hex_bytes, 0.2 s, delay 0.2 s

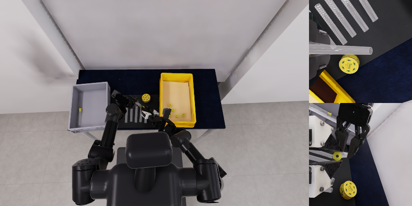R -70 1201 472, -58 43 69, 78 55 31, 22. L -124 1230 526, 25 91 34, 50 -42 75, 18. Camera 1385, 1 92 39, 100 -1 0

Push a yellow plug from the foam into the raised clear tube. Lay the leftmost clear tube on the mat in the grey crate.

80D800843800800800E10800800800800800800EC7
